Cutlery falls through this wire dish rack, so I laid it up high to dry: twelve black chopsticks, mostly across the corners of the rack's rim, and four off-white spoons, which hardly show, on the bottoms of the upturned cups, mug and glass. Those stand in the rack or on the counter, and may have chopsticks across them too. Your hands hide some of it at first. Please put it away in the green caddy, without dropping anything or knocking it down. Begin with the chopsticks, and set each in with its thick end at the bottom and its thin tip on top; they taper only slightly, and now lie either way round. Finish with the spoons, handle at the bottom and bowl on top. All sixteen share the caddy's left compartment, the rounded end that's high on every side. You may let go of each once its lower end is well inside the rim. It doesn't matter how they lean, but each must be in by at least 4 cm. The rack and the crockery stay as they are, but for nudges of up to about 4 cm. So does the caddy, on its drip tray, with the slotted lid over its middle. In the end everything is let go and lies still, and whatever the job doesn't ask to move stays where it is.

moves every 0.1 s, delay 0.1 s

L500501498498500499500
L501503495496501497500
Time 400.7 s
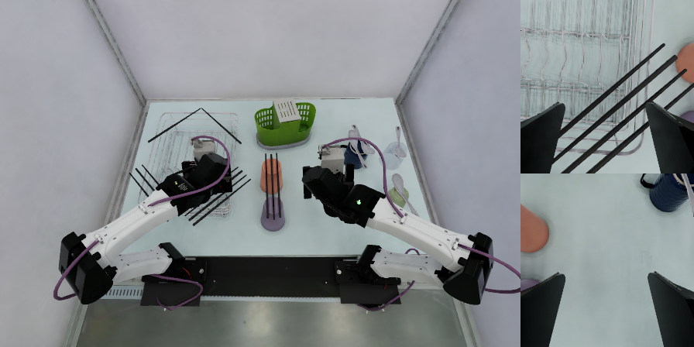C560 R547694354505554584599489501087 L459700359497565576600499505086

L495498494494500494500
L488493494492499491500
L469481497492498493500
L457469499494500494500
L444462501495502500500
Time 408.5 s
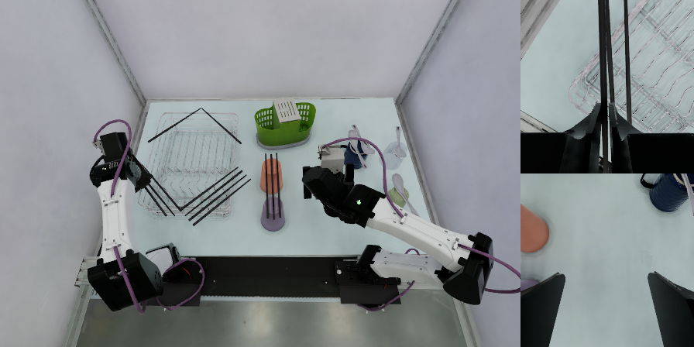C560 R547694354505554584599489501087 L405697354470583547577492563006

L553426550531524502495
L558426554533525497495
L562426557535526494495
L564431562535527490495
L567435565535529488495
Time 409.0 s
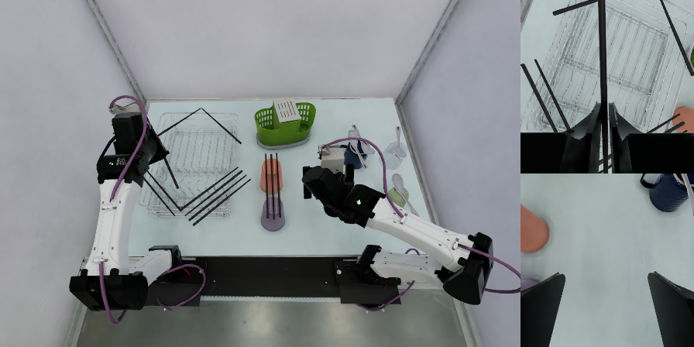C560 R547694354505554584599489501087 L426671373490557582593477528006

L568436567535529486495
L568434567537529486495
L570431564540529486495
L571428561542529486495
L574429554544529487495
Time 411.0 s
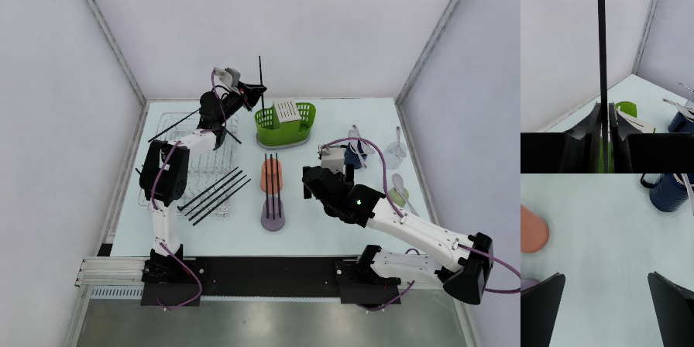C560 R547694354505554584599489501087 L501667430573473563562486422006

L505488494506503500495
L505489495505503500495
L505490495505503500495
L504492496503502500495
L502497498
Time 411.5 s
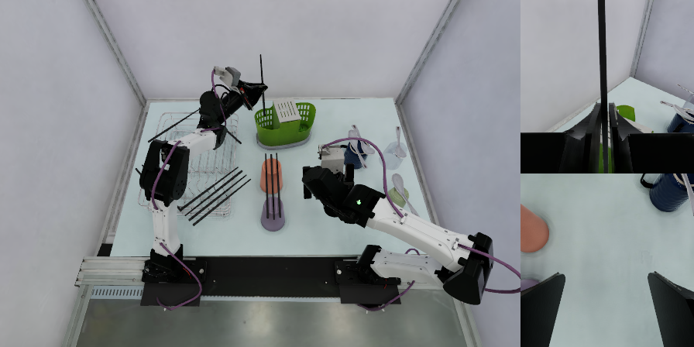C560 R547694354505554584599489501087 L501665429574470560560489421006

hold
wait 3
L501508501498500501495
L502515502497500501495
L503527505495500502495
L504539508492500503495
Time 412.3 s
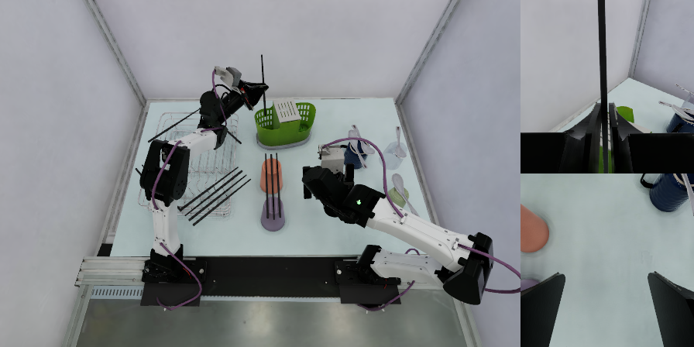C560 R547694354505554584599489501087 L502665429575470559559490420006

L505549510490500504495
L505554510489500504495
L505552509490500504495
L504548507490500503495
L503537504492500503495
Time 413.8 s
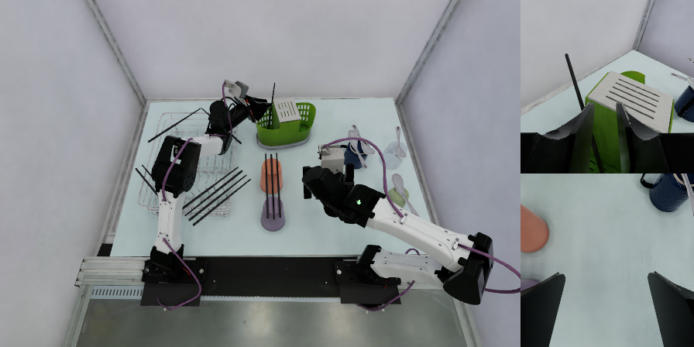C560 R547694354504554584599489502087 L504689433576483562560482422022

R488509491482495499500 L487501488495499501500
R480507492474494499500 L478496481493499502500
R463497498466494504500 L470467481496499501500
R452493500460495509500 L467428485503499498500
R442490501456496516460 L462402493510499495500
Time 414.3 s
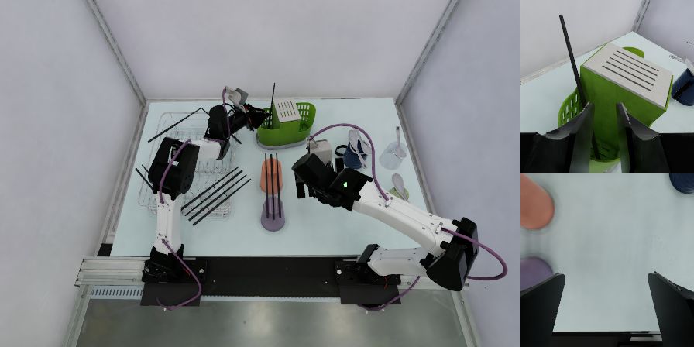C560 R542697354503570571599487509087 L503697429577493563560476424022

R436491500453496520460 L459401495512499494500
R441495501456498522460 L463423496509499495500
R447496502460499523465 L466443496506499496500
R463506498467501517470 L474463494503500497500
R474513497474501511484 L479471494
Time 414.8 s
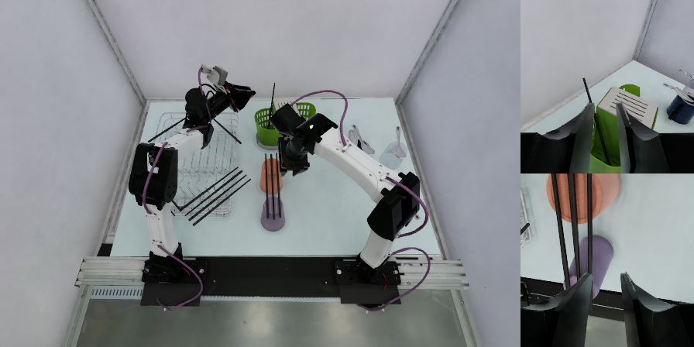C560 R518695363483595527598515510022 L489669429575482563561483422022

R485513493482501505500 L485474494
R491509493488501503500 L489475493
R495500495493501503500 L491474493502500498500
R497495497496501503500 L491474494503499498500
R497494499497501503500 L491474494503499498500
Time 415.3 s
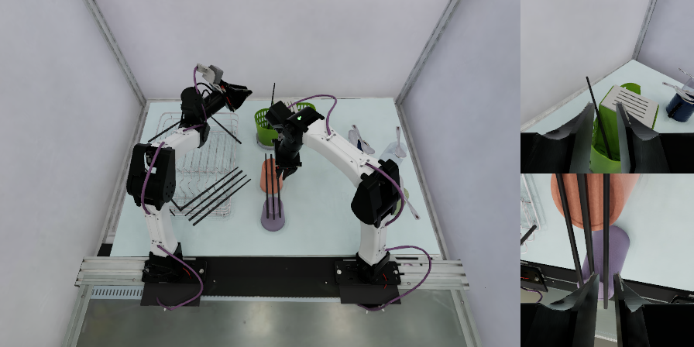C560 R513701362479597510598520507014 L487669429576482562560483422022

R498494500498502502500 L491473494503499498500
R498494500498502502500 L491475495503499498500
R499495500498502502500 L493482497
R499496500 L497494500
L501503502
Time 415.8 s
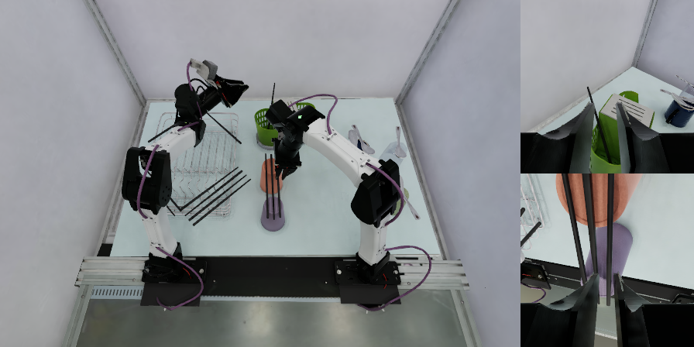C560 R513700362478597509597522506014 L485661427575478562560484422022

L502506502
L502506502
L502505502
L502505502
L501505502
L501505502
L501505502
L501505502
R498504499500499499500 L501505502
R497508497499498498500 L501506501
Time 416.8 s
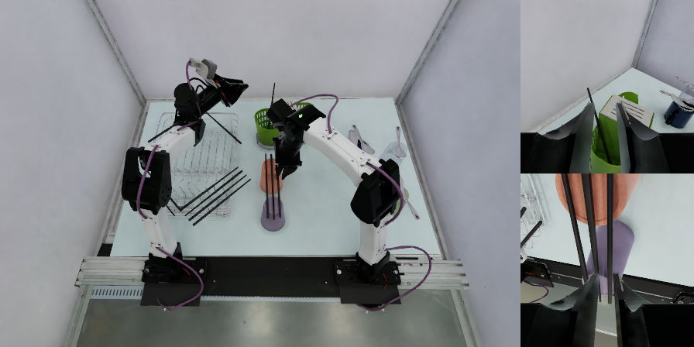C560 R513699362477597507597523504014 L485661427575478562560484422022

R497511498498498498500 L501504501
R497513498497499497500 L501502500
R498510499498499498500
R498505498
R499501498
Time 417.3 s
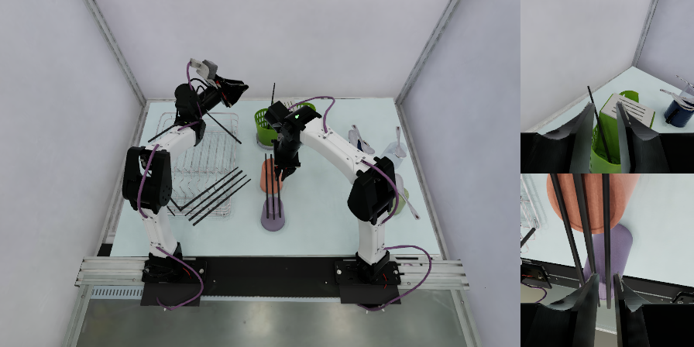C560 R512702362479598505598521504014 L485662427575479563560483422022

R499500498
R499500498
R499500498
R499500498
R499500498
R499500498
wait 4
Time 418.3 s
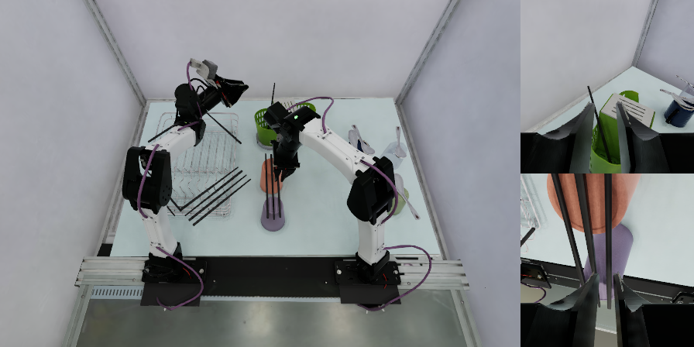C560 R512703361480598504598520504014 L485662427575479563560483422022

hold
R499504500499500499500
R498509499498499498500
R498515500497499497500
R498520501495499496500
R499522502495500496500
R500520502496500496500
R501512502498500497500
R501507501
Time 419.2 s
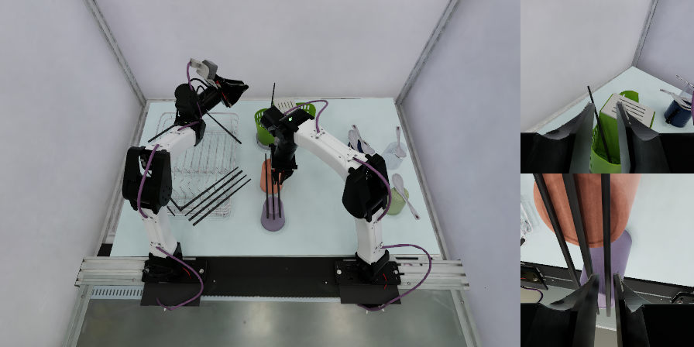C560 R511707361483598500598517504014 L485662427575479563560483422022

R500507501
R500507501
R500507501
R500507501
R500506501
R500504501
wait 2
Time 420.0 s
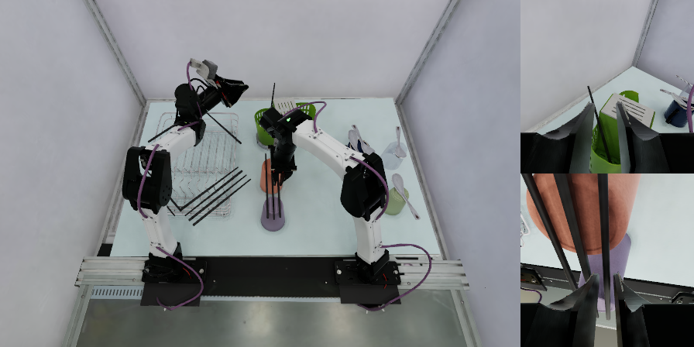C560 R511709361484599499599516504014 L485662427575479563560483422022

hold
hold
R501499501500500500487
R501499501500500500487
R500499501500500500494
R500499500500500500495
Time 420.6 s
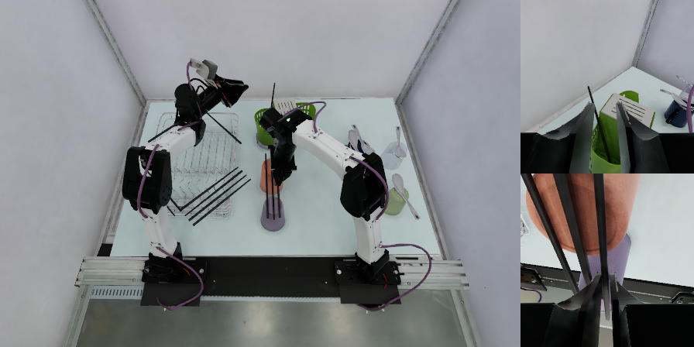C560 R511709361484599499599516504007 L485662427575479563560484422022

R501499501500500500495
R501499501500500500495
R500497501501500501495 L499508500496499502500
R500494500 L498516500492499503500
R498480499504499506495 L494527495485497507500
R496466497507499510495 L489533489479495510500
R506451507509504519495 L484536474473492515500
R517438517512509527495 L478528460472490519500
R537439540517519533495 L474523445473490525500
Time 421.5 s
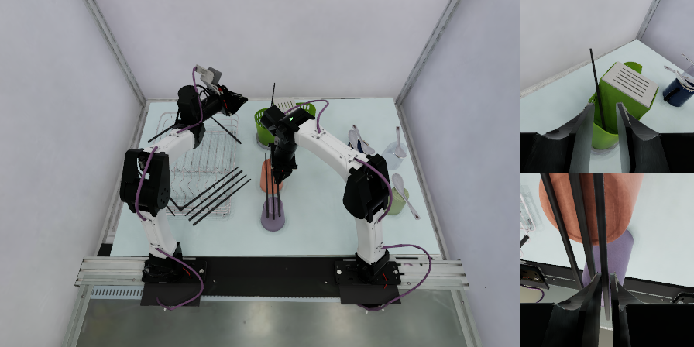C560 R511704362478598502598522504007 L483676424574501568565472429022

R555448562521527535495 L471526436473490529500
R536445574532523533495 L470538426471493535494
R508435579542516531495 L471550417469496540494
R478419577553507527495 L470554409468501544494
R465408574560504524495 L467549405469506547500
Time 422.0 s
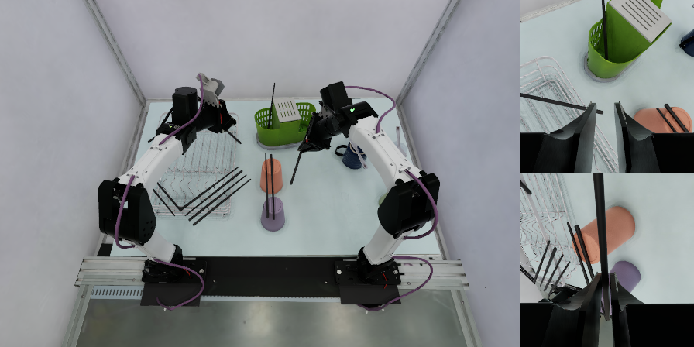C560 R529687384456580541584553488007 L474683402559544568580479444017

R468407569563505519495 L465536406472511547500
R471407565565506515495 L465523410476515545500
R474418557564505507495 L468513423480516539500
R478426550564504500495 L471508434482516533500
R476443544560501490495 L477508455485513525500
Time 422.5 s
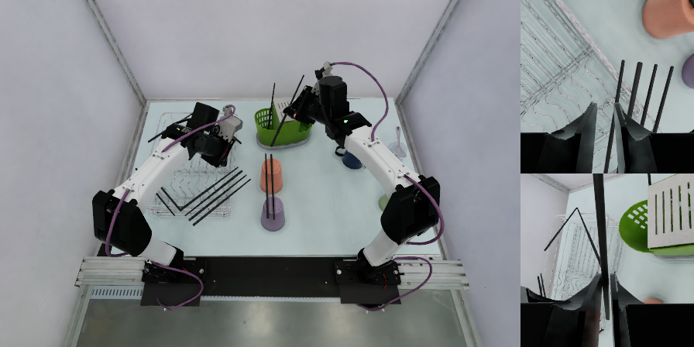C560 R519669405448539576575563520007 L468697375535584541578499437017

R474461542555499481495 L483511471486510519500
R475481538544498477495 L488511484489506513500
R477490534536497477495 L492510491491504509500
R484490527527497483495 L495502493495502506500
R489485520521498490495 L497496494498502503500
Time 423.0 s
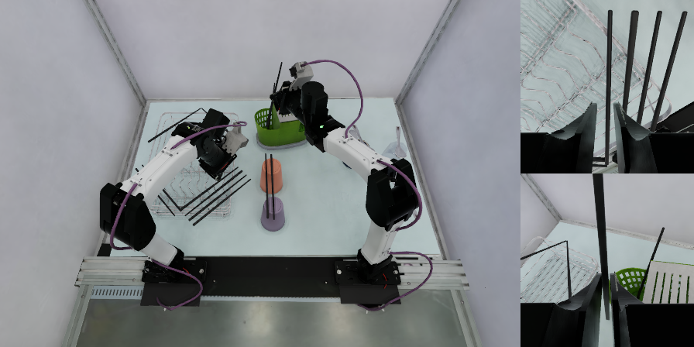C560 R507669421447509584583524550007 L463703364519595523570504429017

R493480511516498496495 L498493495499502502500
R494477506513498500495 L499493495
R495474503511498502495 L498493495
R495472502510498503495 L498493495
R495472501510498504495 L499494496
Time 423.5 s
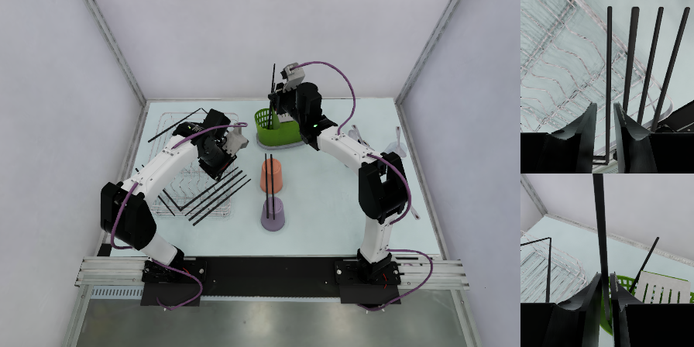C560 R506672425447509584585512552007 L462703364517596522569504428017

R495473501509498504495 L499495498
R496475500509498504495 L499497498
R496475500508498504495 L499499499
R496477500508499503495
R497481500506499503495
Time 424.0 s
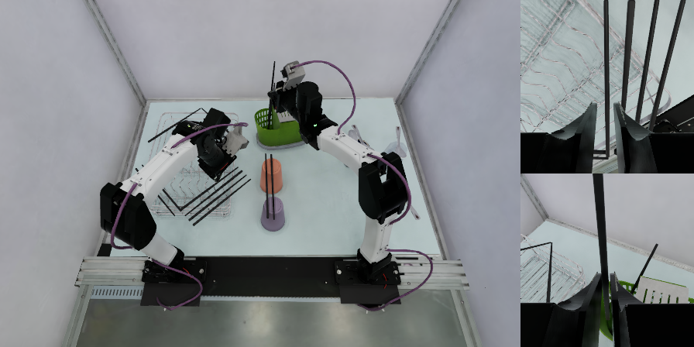C560 R506669426447505585584511552007 L462702363517596521568504427017

R497488499504499502495
R499495498
R500499499
hold
hold
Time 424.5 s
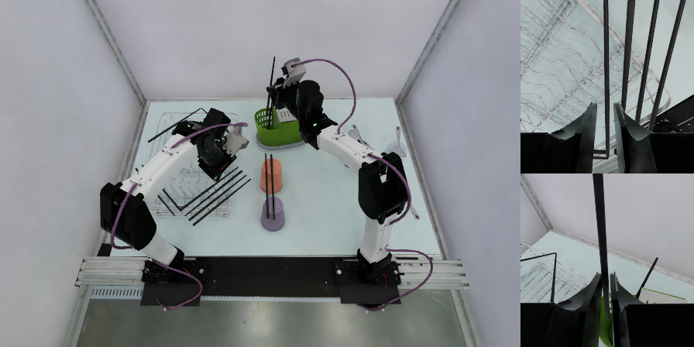C560 R505665426446499584584510554007 L462702363517596521568504427017

hold
hold
R501502499
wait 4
R499505500 L497509497497499502500
R498509502498500499495 L493519494493498503500
R496523505496500498495 L493525494491498505500
R494536509493500496495 L494530494489499506500
R492553513491500495495 L496532495488499506500
R491566515489500494495 L496530495489499505500
R492565513489500494495 L496524495491499504500
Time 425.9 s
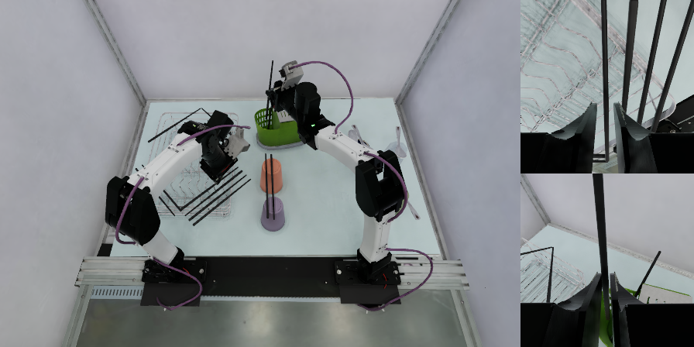C560 R504670427446502584584511554007 L462706363514598516568502427017

R494557510490500495495 L496520495492499504500
R496541506493500496495 L496516495494499503500
R497531504495500497495 L496514495494499503500
R497522502496500498518 L496511495495499502500
R498517502497500498518 L496511494495499502500
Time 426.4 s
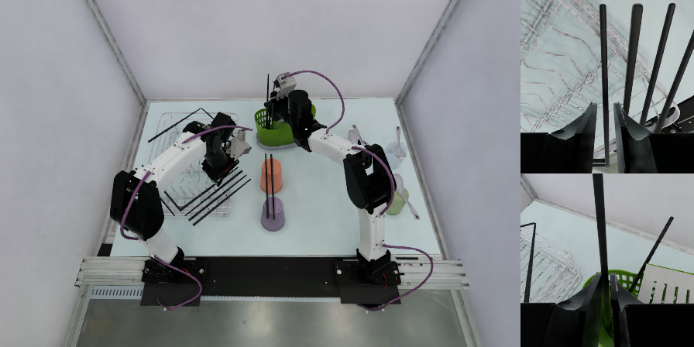C560 R502688431446514583584511552007 L462710363512599512568501427017

R498515501497500498516 L496511494495499502500
R498514501497500498500 L496511494495499502500
R498514501497500498500 L496510494496499502500
R498514501497500499500 L496507495497499502500
R498513501 L497503498
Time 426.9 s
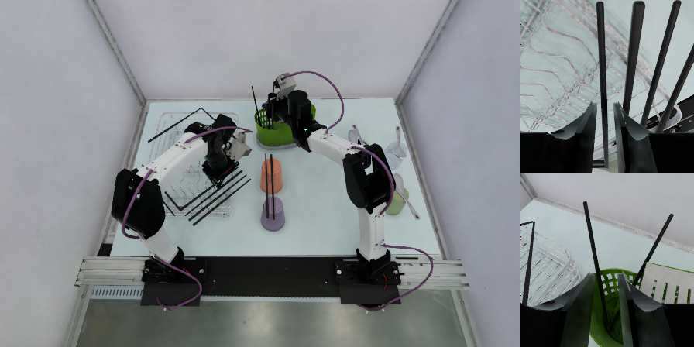C560 R502688431446514583584511552023 L462712362510599509568500427017

R499509501
R500504500
hold
R500497501
R500497501
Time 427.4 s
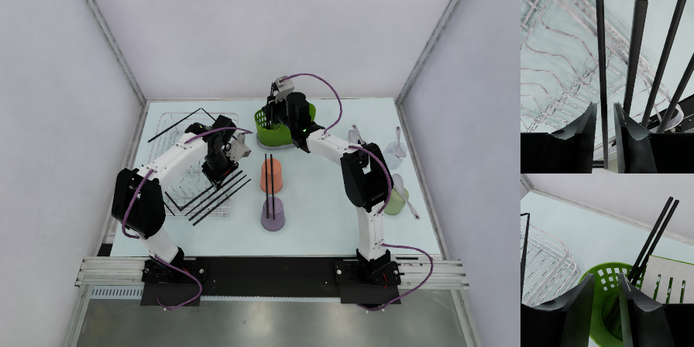C560 R502693431446518583584512552023 L461713361510599508568499427017

R500496501
R500497501
R500497501
R500498500
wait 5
L500500499499500500483
L500500500500500500483
